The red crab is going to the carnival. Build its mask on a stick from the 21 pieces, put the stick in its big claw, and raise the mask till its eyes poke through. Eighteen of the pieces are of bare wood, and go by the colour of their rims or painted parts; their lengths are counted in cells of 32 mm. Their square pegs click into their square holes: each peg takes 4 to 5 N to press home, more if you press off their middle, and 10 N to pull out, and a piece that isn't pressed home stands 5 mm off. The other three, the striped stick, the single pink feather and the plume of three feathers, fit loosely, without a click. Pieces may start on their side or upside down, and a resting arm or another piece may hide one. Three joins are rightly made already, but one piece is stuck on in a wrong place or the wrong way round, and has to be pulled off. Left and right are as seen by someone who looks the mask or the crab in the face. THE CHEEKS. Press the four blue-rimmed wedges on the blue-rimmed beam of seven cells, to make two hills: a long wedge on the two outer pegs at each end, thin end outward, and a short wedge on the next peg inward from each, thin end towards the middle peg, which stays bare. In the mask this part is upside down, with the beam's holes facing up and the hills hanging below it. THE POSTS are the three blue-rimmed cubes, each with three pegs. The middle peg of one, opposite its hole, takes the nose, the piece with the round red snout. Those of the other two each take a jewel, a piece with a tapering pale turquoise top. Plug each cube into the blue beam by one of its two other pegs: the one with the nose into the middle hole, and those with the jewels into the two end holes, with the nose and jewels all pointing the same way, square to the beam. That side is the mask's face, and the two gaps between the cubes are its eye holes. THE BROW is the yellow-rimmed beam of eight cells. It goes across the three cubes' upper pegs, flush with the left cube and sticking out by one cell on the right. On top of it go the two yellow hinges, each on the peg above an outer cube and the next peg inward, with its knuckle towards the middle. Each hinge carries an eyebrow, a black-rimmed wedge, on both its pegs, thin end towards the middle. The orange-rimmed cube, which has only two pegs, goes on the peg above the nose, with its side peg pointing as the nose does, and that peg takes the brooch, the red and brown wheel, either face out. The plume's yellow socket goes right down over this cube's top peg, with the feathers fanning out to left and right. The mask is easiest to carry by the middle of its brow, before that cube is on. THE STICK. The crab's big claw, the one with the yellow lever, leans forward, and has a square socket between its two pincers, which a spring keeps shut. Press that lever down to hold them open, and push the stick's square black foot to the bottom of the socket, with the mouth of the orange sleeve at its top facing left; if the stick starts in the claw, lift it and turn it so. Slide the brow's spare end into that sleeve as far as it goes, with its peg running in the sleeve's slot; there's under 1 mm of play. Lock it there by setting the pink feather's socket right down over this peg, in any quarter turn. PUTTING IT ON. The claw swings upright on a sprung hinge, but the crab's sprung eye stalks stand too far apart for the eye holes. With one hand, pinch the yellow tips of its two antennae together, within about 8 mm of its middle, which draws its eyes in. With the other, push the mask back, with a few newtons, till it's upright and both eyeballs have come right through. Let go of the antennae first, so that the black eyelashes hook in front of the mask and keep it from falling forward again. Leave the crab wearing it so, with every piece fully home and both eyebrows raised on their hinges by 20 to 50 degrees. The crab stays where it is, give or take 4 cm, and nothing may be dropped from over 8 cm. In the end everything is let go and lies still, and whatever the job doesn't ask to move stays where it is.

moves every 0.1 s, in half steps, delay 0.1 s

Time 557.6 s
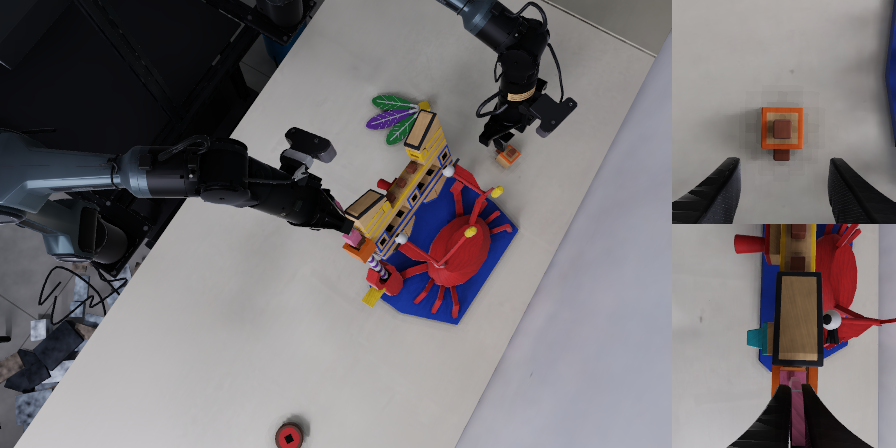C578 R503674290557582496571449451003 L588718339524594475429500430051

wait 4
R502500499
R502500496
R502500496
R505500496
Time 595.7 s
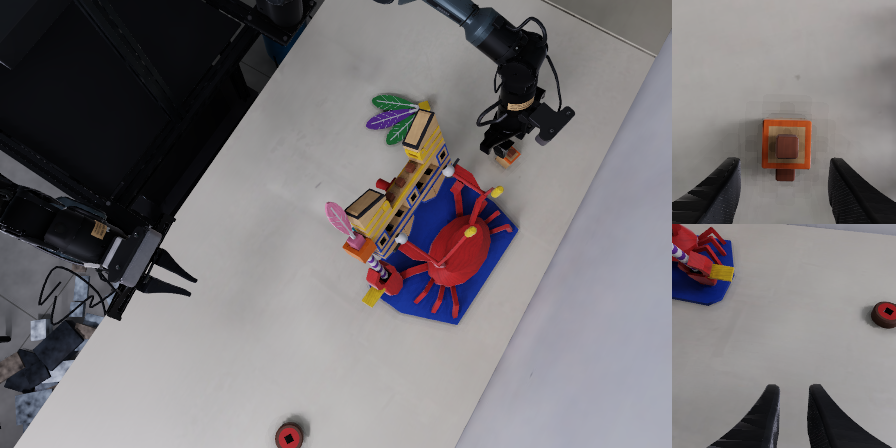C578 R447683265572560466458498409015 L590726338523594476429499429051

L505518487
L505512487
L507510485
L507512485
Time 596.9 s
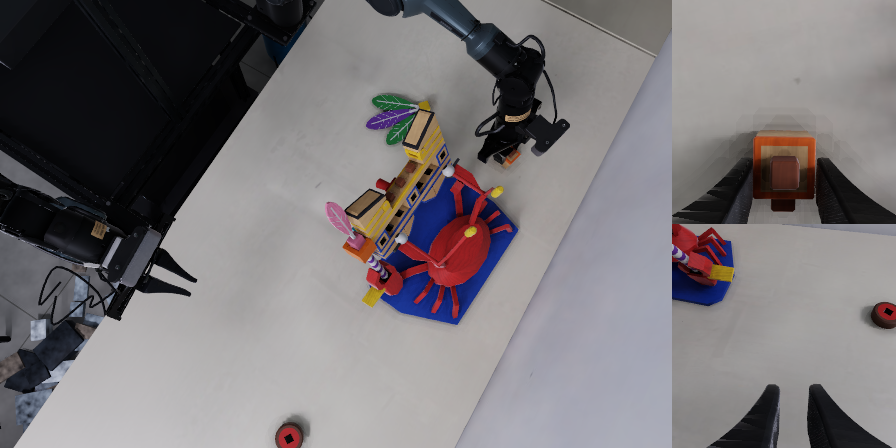C578 R447683265572560466458498409015 L591732336523594476429500430031

L501498492496502498470
L501498492496502498470
L501498492498502497470
L500498493
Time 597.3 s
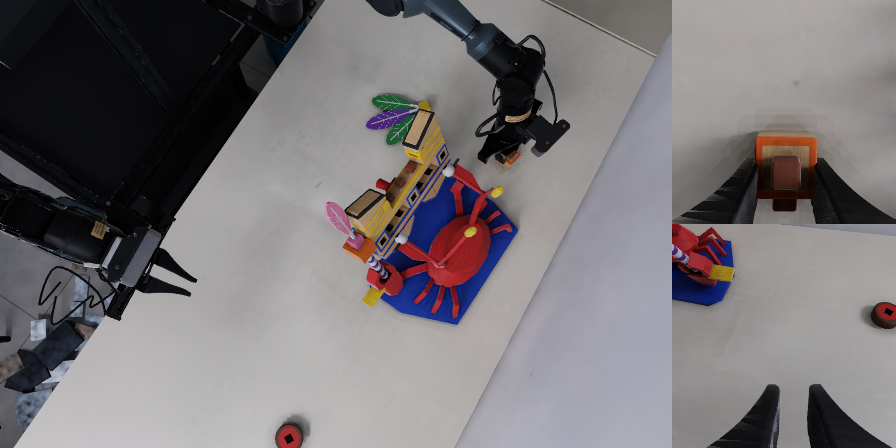C578 R447683265572560466458498409015 L591732336523594476428500430031

L500498493
L500498493
L499498496
L499498496
L499498496
L501498494
L501498494
L499498496
L499498496
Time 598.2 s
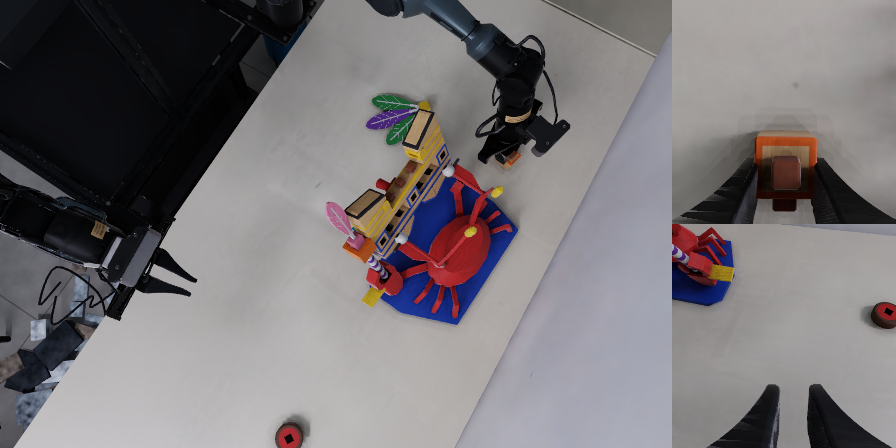C578 R447683265572560466458498409015 L591732336524594476428500431031

L499498496
L499498496
L499498496
L498496494
L499496496
L498486497
L498476497
L496456495
L494436492
L486408483495498494490
L478392476495496489490
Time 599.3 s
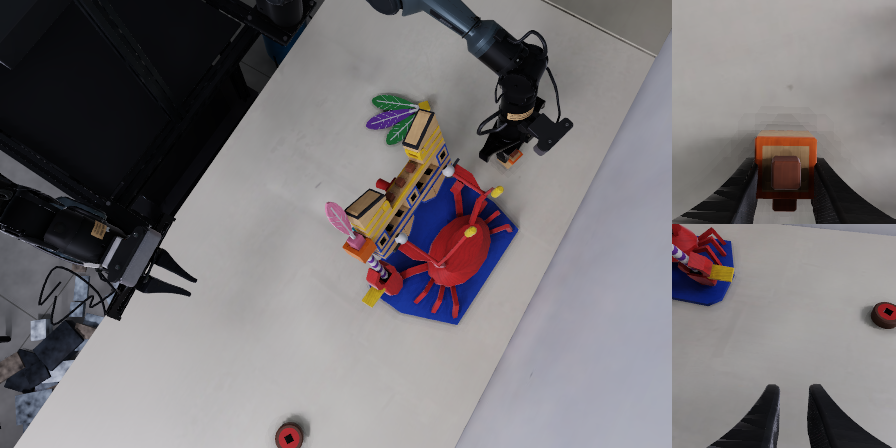C578 R447683265572560466458498409015 L591725335524594475427500431031

L468382469494494485490
L458384469494492485490
L451386473493490483490
L448386476493490483490
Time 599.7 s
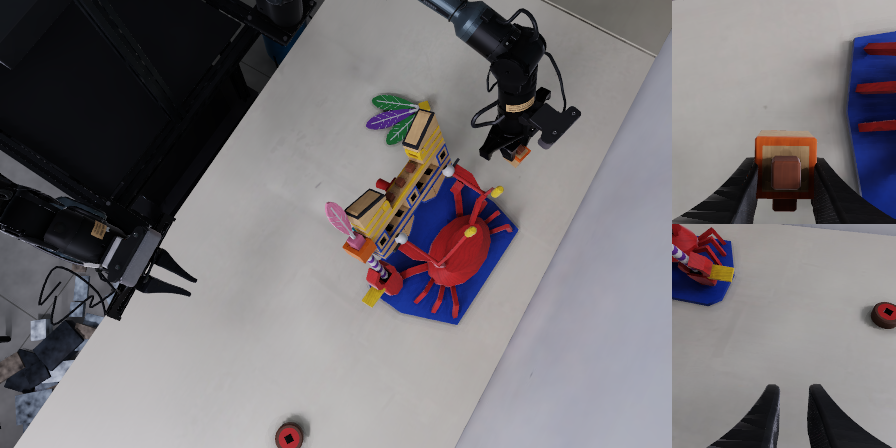C578 R447683265572560466458498409015 L586708329532590472429503429031

L446386480489490481490
L447384481486490481490
L442384485484490482490
L442384488483490480490
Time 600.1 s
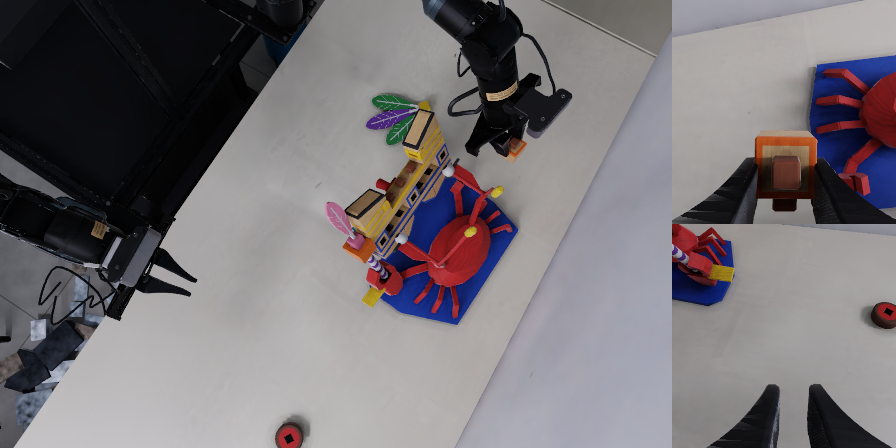C578 R447683265572560466458498409015 L577690325542585469433506426031

L437386491482490481490
L434388493479490481490
L429394497476490483490
L424398500474490484490
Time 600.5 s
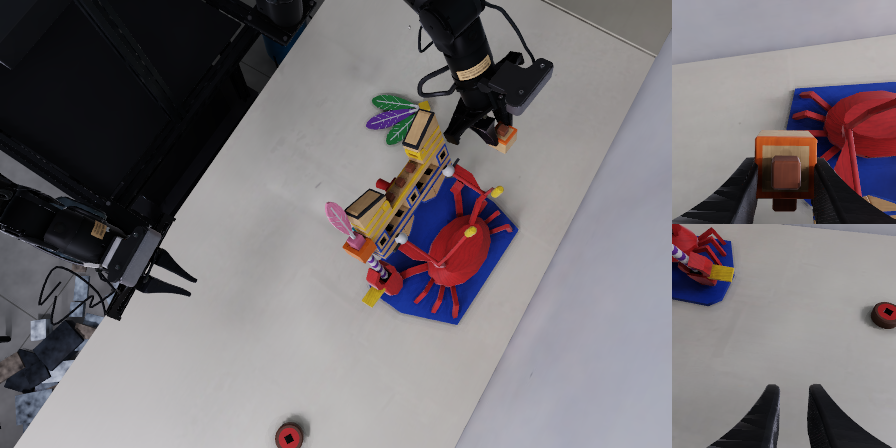C578 R447683265572560466458498409015 L565672323552577463437505422031

L423418499475490486490
L423436499477490489490
L436456497481492491490
L435482492485492496490
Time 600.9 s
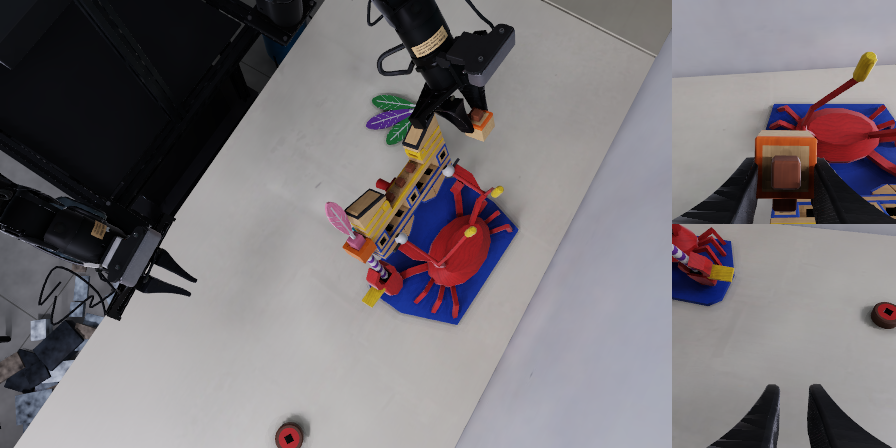C578 R447683265572560466458498409015 L550658322559568456441499419031

L430500489488492497490
L436508487489494498490
L441522486490496497490
L444532484493496497490
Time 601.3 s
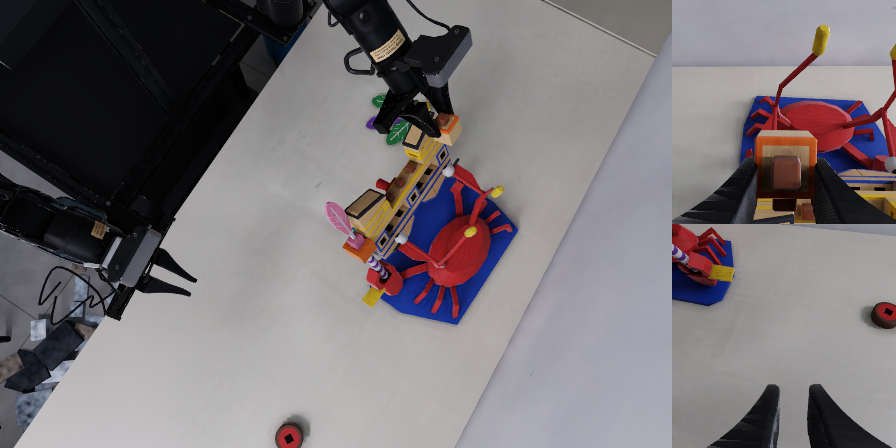C578 R447683265572560466458498409015 L540660321560566455443496418031

L444538481494498499490
L444542481
L444544481
L447542481496502498490
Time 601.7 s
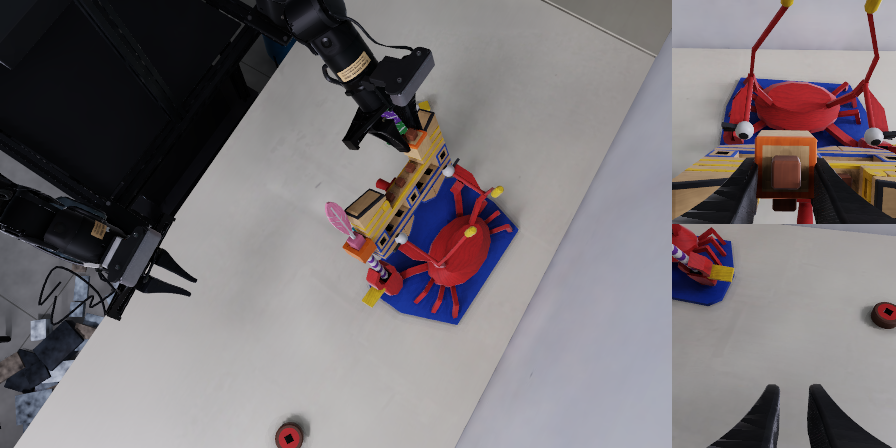C578 R447683265572560466458498409015 L530668318561566455444495417031

L469524488
L476522490
L479524491
L477528489499502498490
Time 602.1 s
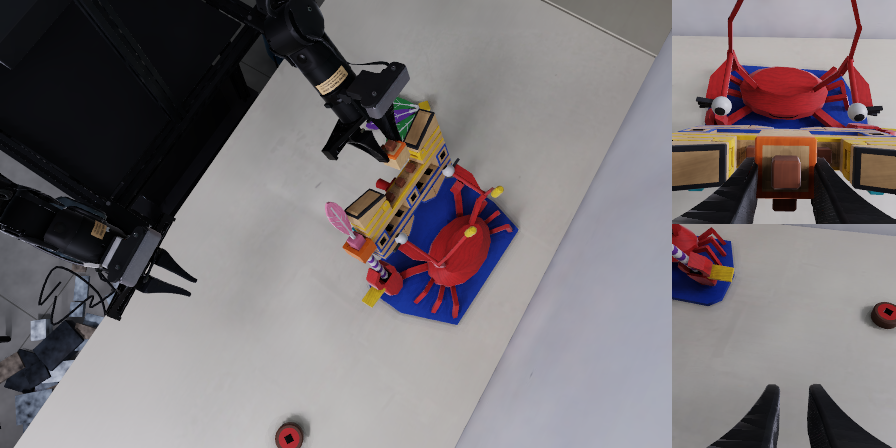C578 R447683265572560466458498409015 L523674316560565454443494418031

L480528490
L487522492
L495520494
L503518493
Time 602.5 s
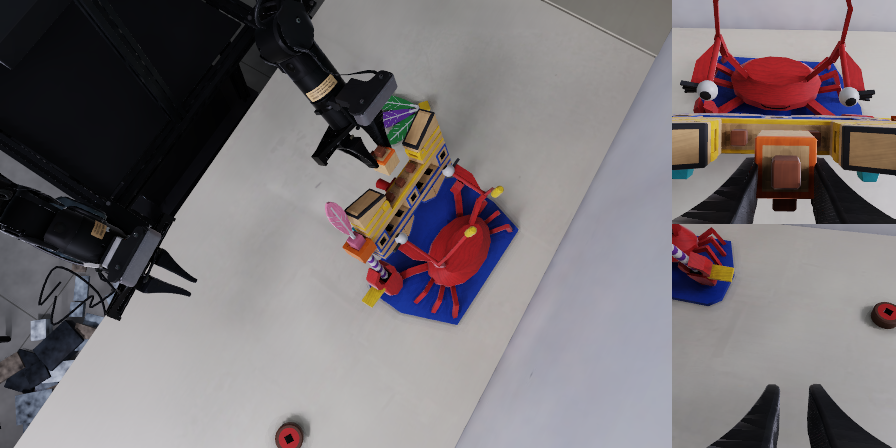C578 R447683265572560466458498409015 L520677315560565453442494418031

L505520494
L505520494
L509518496
L515516497
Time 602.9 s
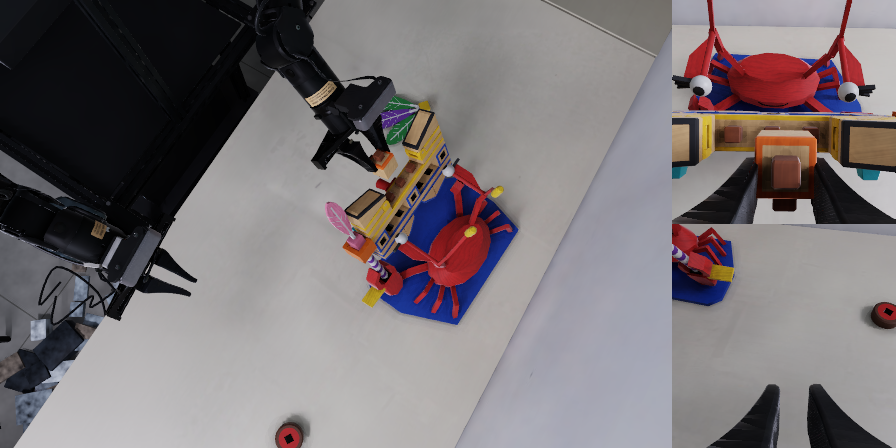C578 R447683265572560466458498409015 L520680314560564452442494419031

L514512499
L513510501
L510506500
L510506500
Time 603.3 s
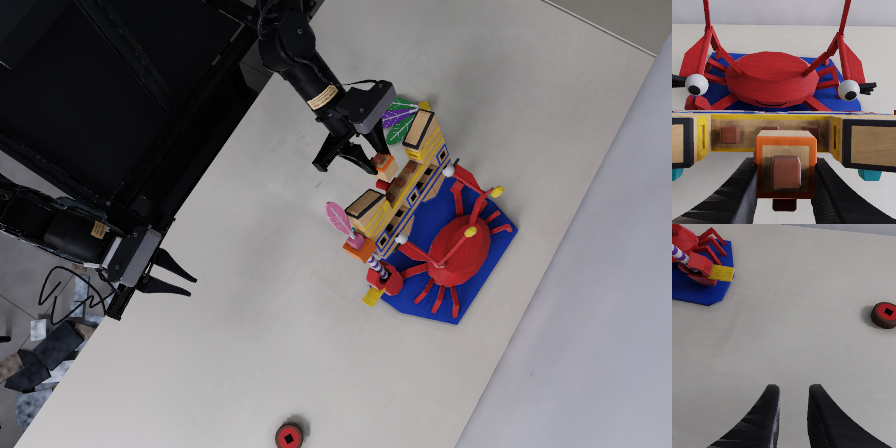C578 R447683265572560466458498409015 L520681314559564452441494419031

L510504500
L510504500
L508504501
L508504501
L508504501
L508504501
L508504501
L507504500
L504502499
hold
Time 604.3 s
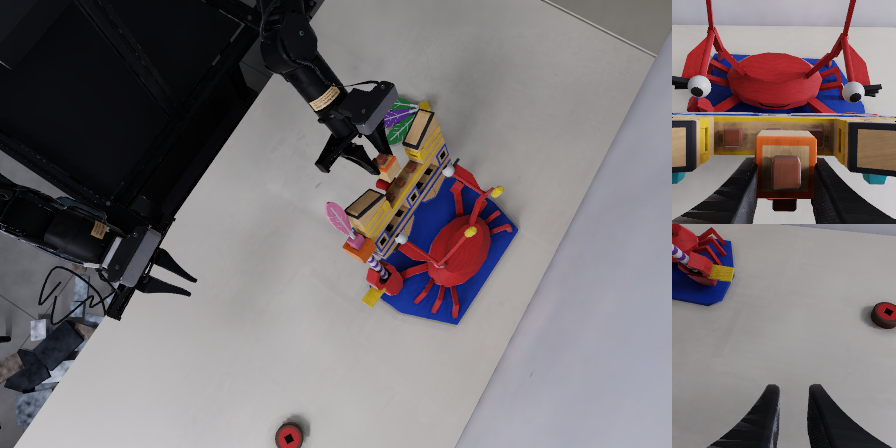C578 R447683265572560466458498409015 L521682314560564453442495419031

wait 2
L504500499500502497490
L508502497
L512506496
L512512496
L509512499
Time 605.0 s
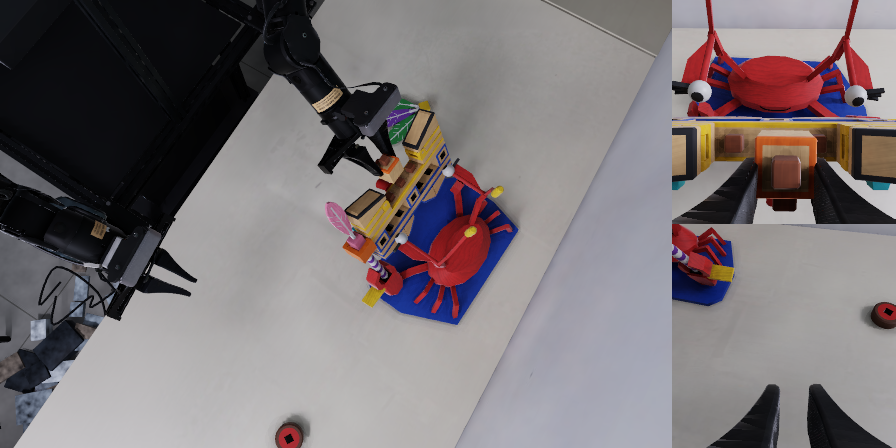C578 R447683265572560466458498409015 L523682313561564452441495419031

L508512497
L508510497
L508510497
L507510500
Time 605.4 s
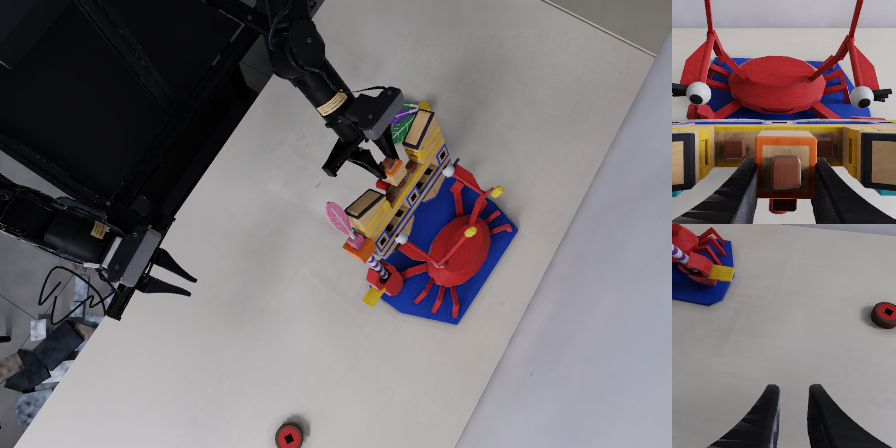C578 R447683265572560466458498409015 L524684313560564452441495419031

L504508499
L504506499
L503504500
hold
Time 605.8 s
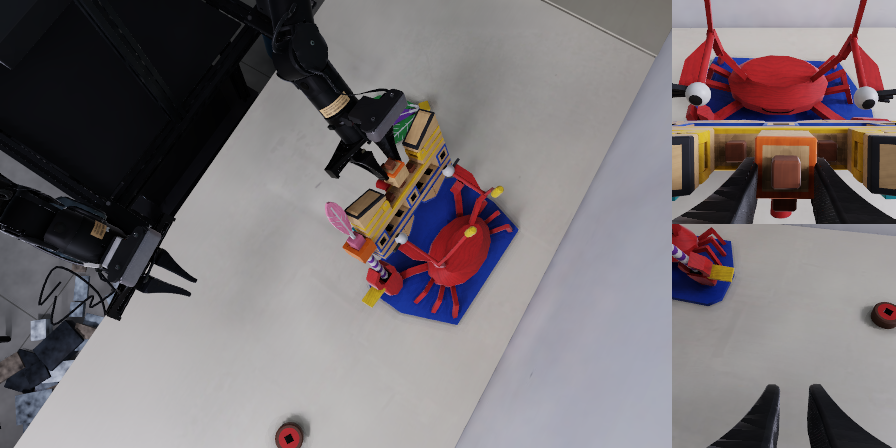C578 R447683265572560466458498409015 L525685313560564452441495419031

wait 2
L500504500
hold
L503506500498498501490
L504508499
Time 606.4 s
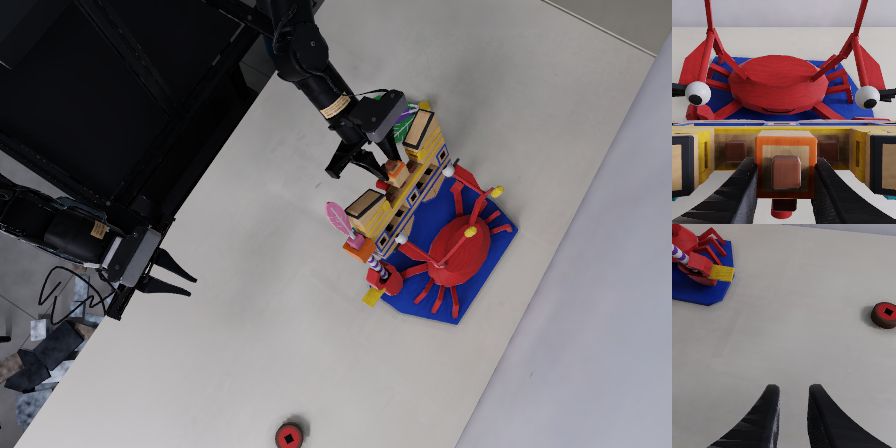C578 R447683265572560466458498409015 L525685313560564452441495419031

L504506499
L503506500
hold
hold
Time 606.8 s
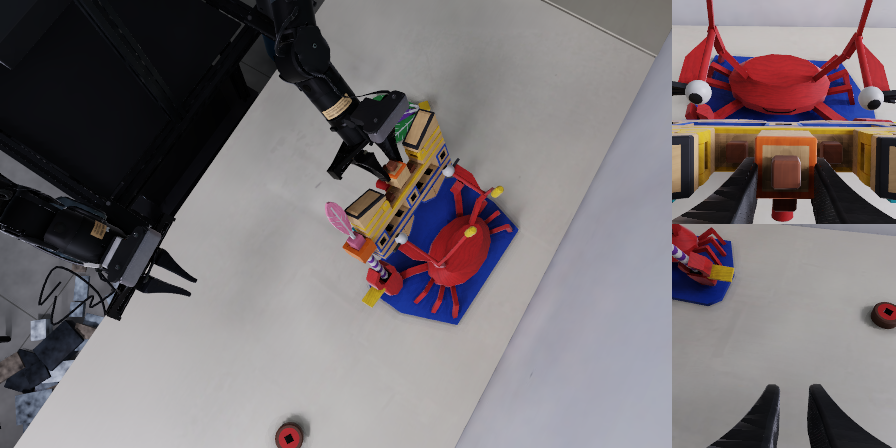C578 R447683265572560466458498409015 L526686313561564452442495419031

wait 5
L502502499
L502504496
L502506496
L502506496
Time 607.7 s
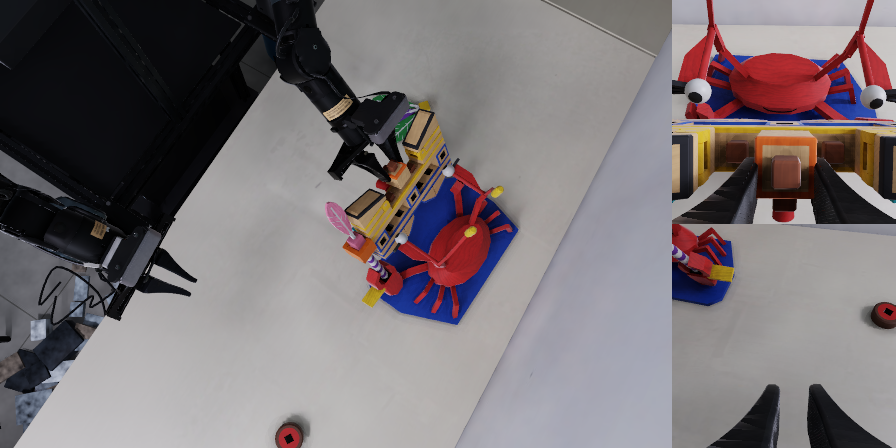C578 R447683265572560466458498409015 L526687312561564452442495419031

L504506495
L503506498
L503506498
hold
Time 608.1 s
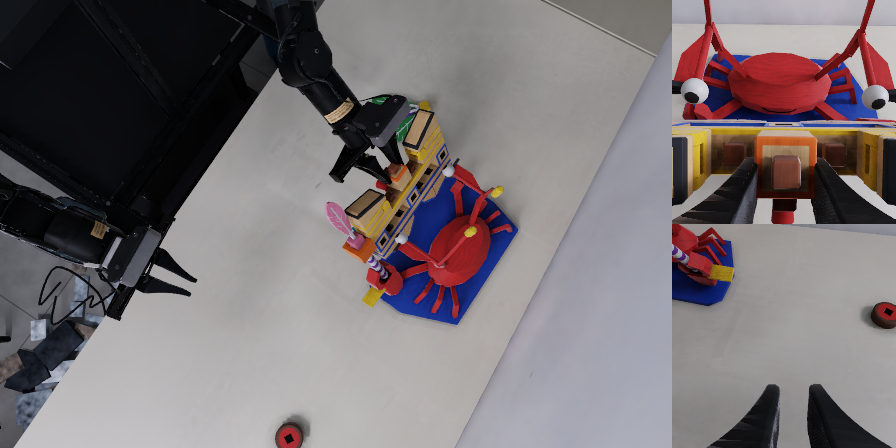C578 R447683265572560466458498409015 L527688312561564452442495419031

hold
hold
hold
L503508500
L503516500503498500490
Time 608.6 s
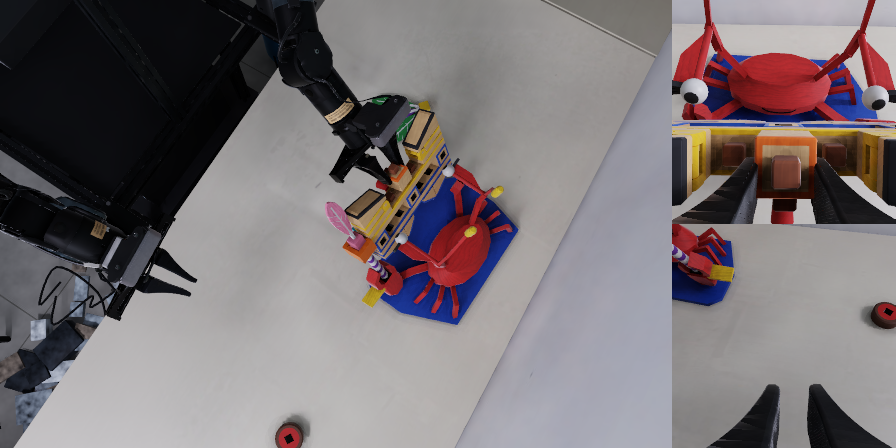C578 R447683265572560466458498409015 L527688312561563452442494419031

L506522501
L507526503505498504490
L507530503505498504490
L508532504507498503490
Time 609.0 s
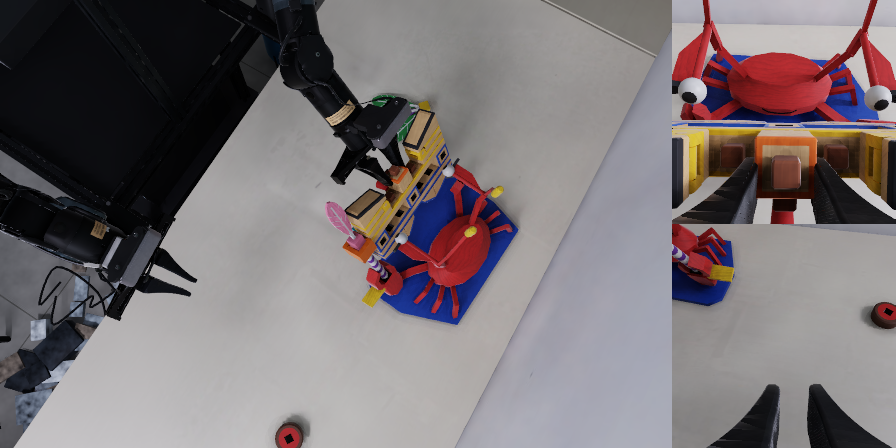C578 R447683265572560466458498409015 L527689311561563452442494419031

L506530505504498502490
L506528505
L506528505507496503490
L505528506508496504490
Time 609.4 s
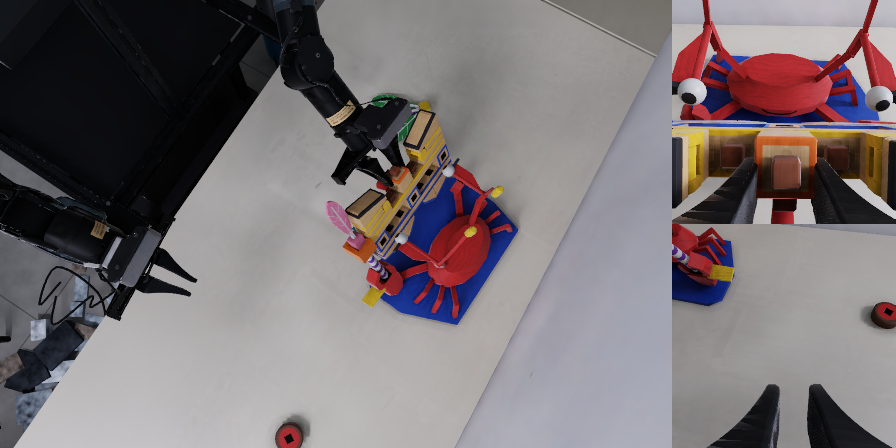C578 R447683265572560466458498409015 L527689311561563452442494419031

L505528506506498505490
L505528506506498505490
L502518503505498504490
L501508502504498502490
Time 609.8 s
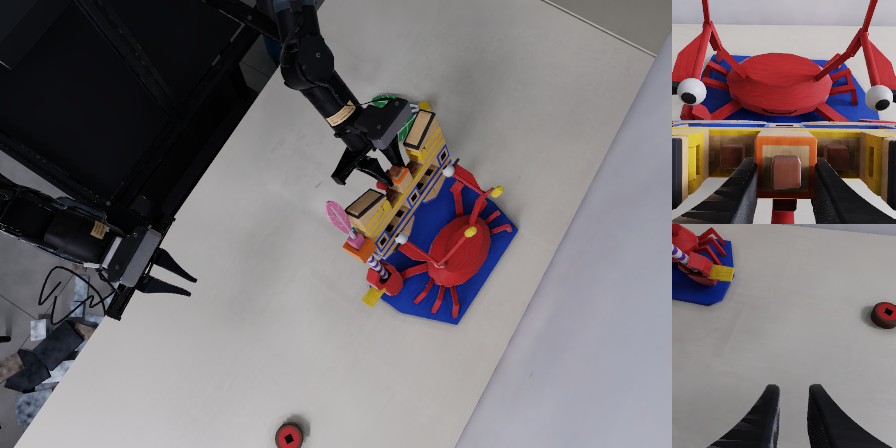C578 R447683265572560466458498409015 L527690311561563452442494419031

L498502501501498502490
L498496501
hold
hold
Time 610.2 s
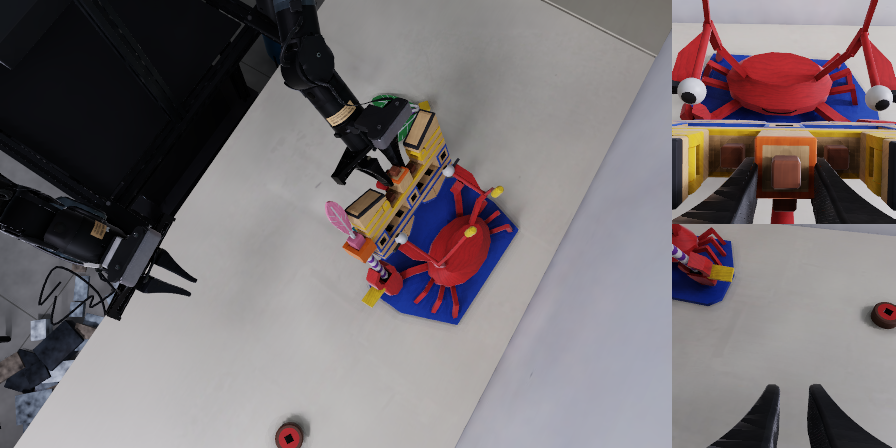C578 R447683265572560466458498409015 L527689311561564452442494419031

hold
hold
hold
L500500500
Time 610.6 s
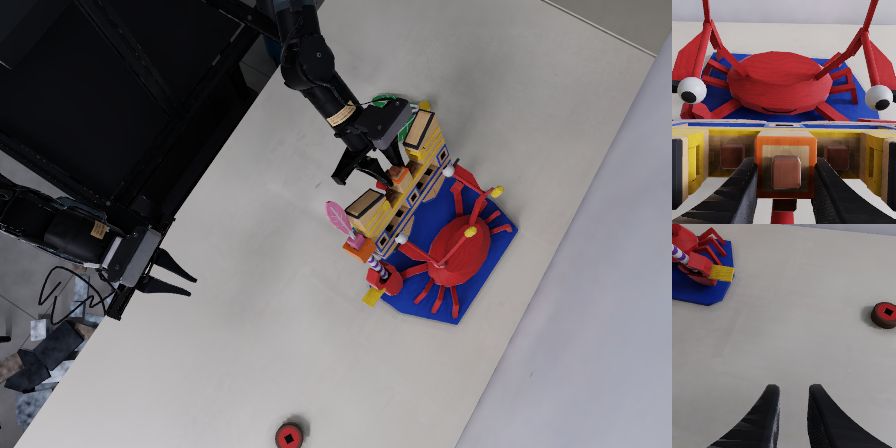C578 R447683265572560466458498409015 L527689311560564453442494419031

L500500500500500500514
L500500500499500498512
L500500500499500498510
hold
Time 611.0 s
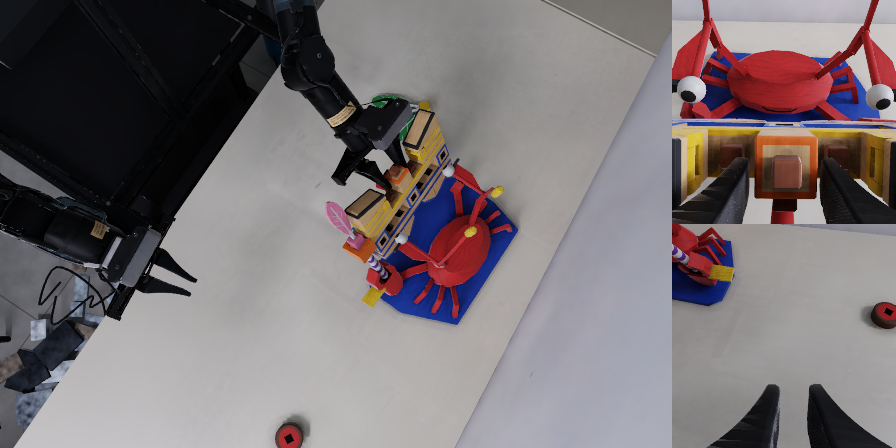C578 R447683265572560466458498409015 L527690311560564453442494419041

hold
hold
L500500503
L498498504
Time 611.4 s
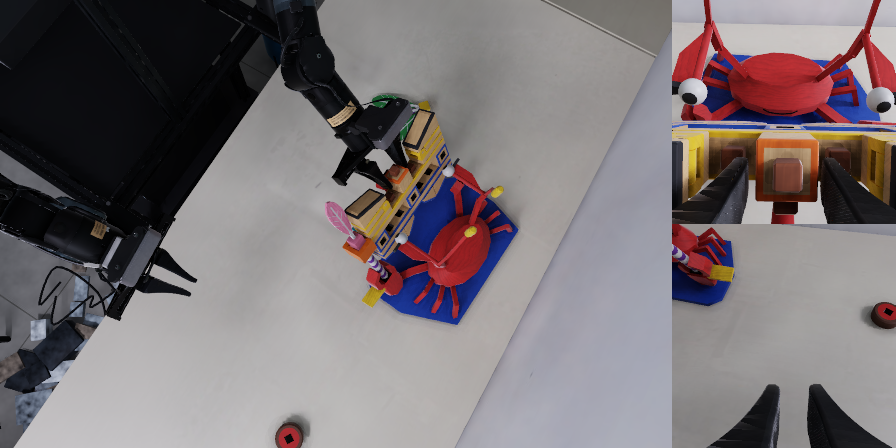C578 R447683265572560466458498409015 L528690311561564453443494418042

L490492507
L485484511
L475468520497500502500
L468454528
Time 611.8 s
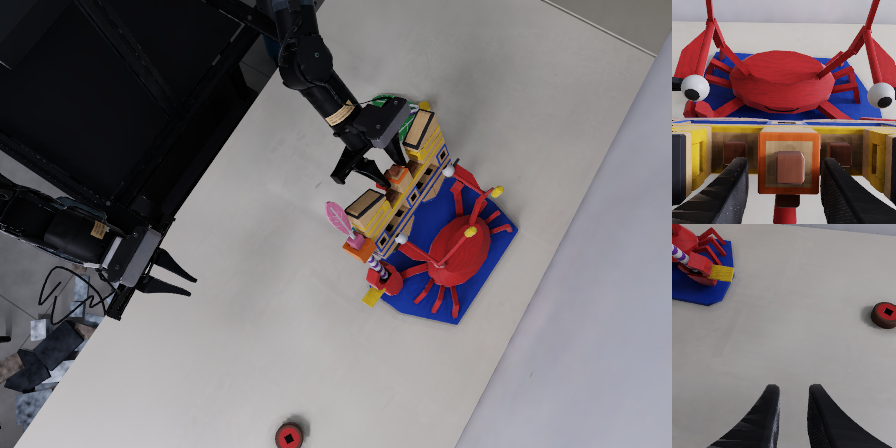C578 R447683265572560466458498409015 L527689312561564453443495418042

L476436539490494507500
L488426545485490511500
L507426554480482517500
L520430559479478522500
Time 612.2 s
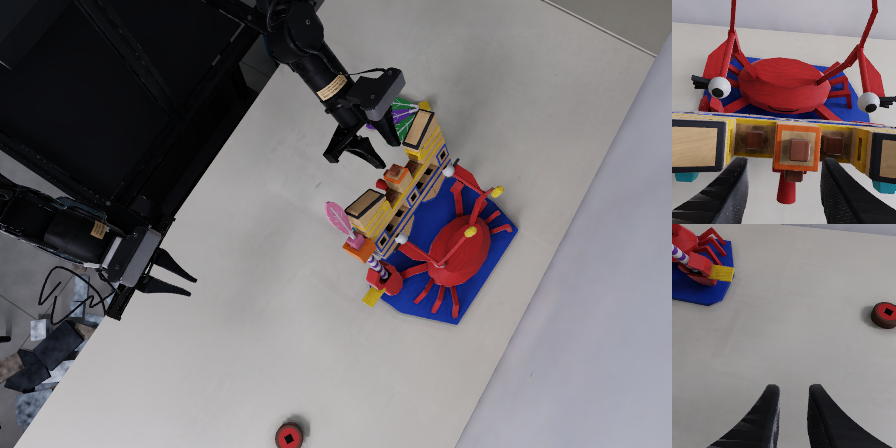C578 R447683265572560466458498409015 L524679318561563452447488416042

L527448562480472527500
L526466560482472530500
L521486556487474534509
L517496552490474537509
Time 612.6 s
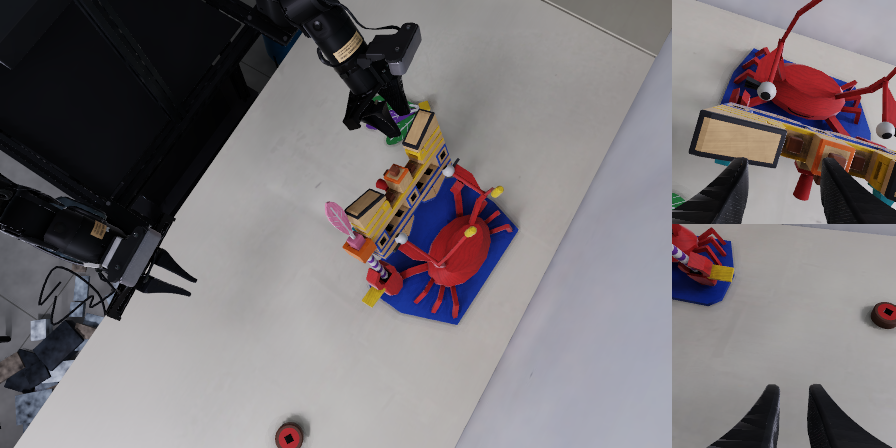C578 R447683265572560466458498409015 L529673330558569457467471410046

L511502546490476537500
L506506540488478538500
L500506534486480539500
L497504530486482539500
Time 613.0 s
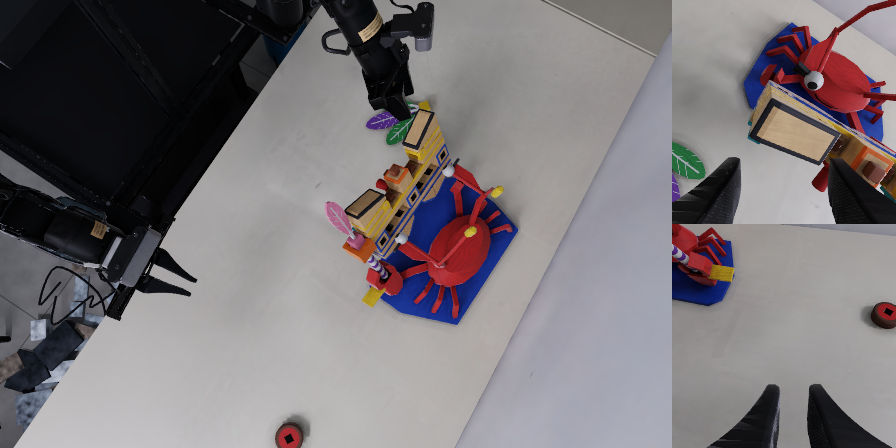C578 R447683265572560466458498409015 L531676337550578462486464408051

L495500523484482539500
L492498520482484537500
L489494513480486537500
L489490508478486538500
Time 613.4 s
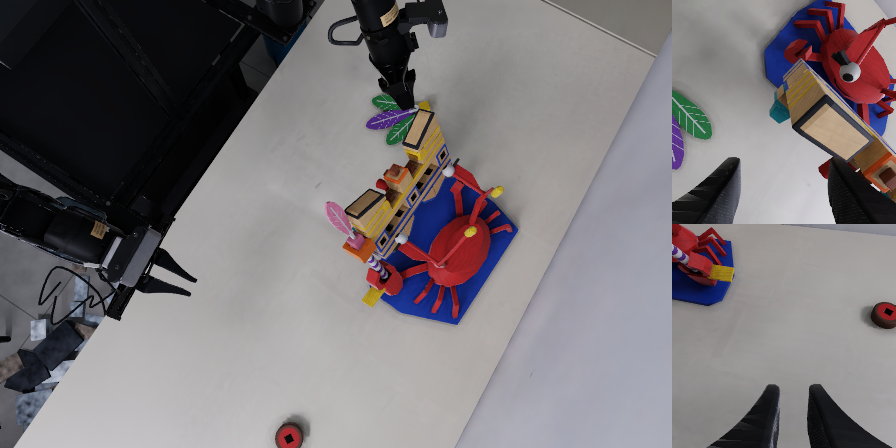C578 R447683265572560466458498409015 L531679343534586462509457410051

L490484500475486537500
L490480497472488537500
L494478492471490535500
L496476488470490534500
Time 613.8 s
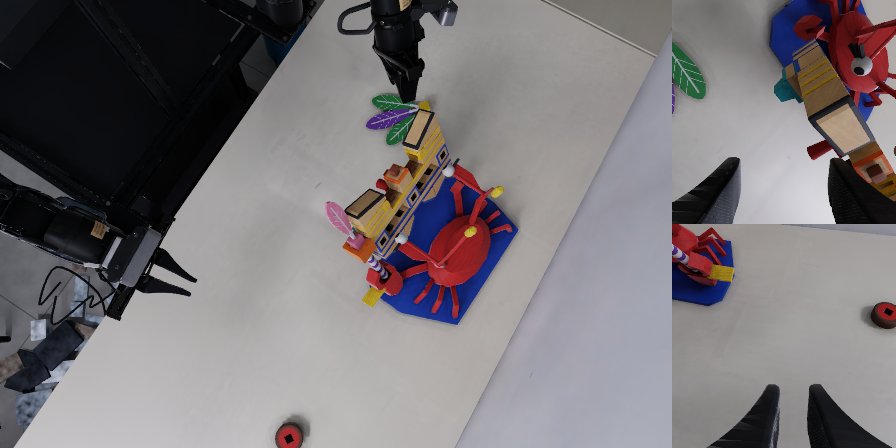C578 R447683265572560466458498409015 L530678345521587455526450417051

L501472484467490533500
L504470482466490532500
L510470480465490530500
L515470480465490530500
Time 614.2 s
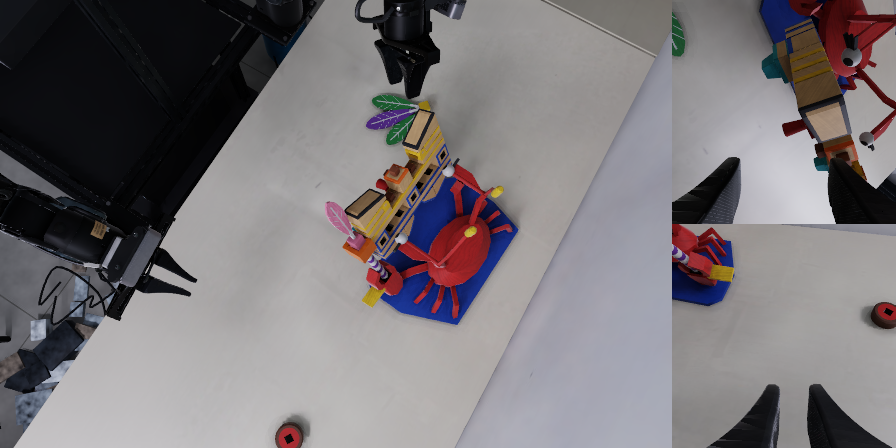C578 R447683265572560466458498409015 L530675344509581443543445428051

L523476481465490530500
L529484482466490532500
L532500482471490531500
L532512482475492530500
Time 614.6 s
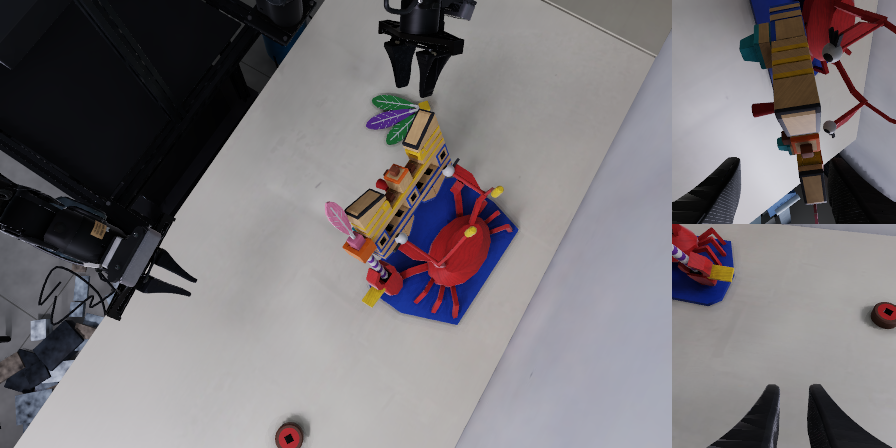C578 R447683265572560466458498409015 L534673342500571430559443442051

L522514486482494523500
L514516485487496517500
L508514484491498511500
L507514485491498509500
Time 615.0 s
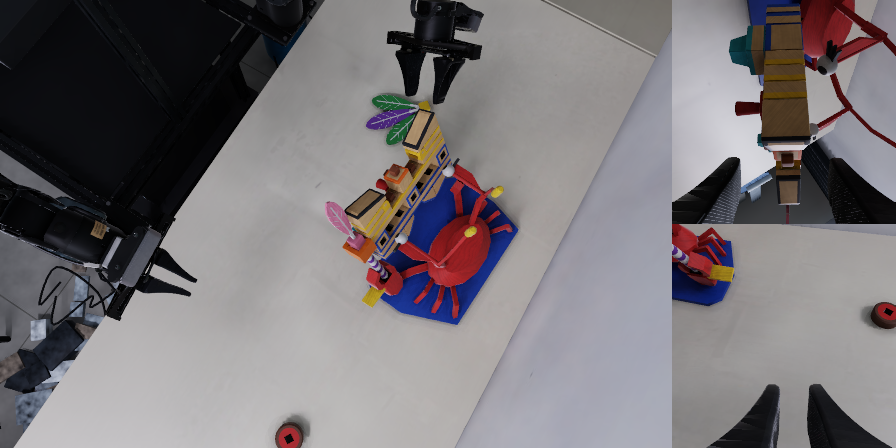C578 R447683265572560466458498409015 L538677340495566425568447449051

L507512485492498506500
L508508487494498505500
L508506484494498502500
L507506483
